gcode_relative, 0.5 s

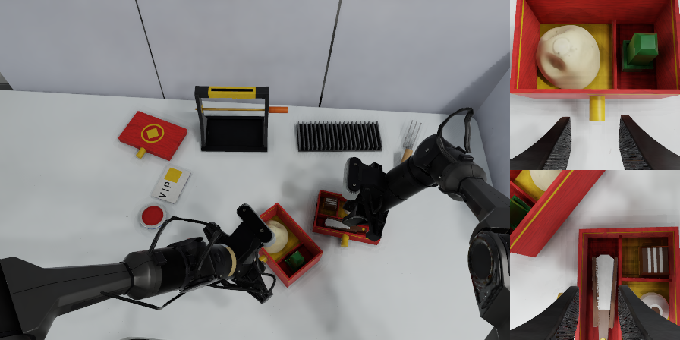R 353 -208 70, -6 47 -88, 98 -15 -14, 28. L 251 -23 74, 33 -37 -87, -75 -67 0, 33. Camera 11 -37 827, 50 2 -87, 5 -100 0

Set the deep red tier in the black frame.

T1 G91 G1 X0.0 Y0.0 Z0.0 A0.0 B0.0 C0.0 S27.0
T2 G91 G1 X0.1 Y-0.2 Z0.6 A0.0 B0.0 C0.0 S33.9
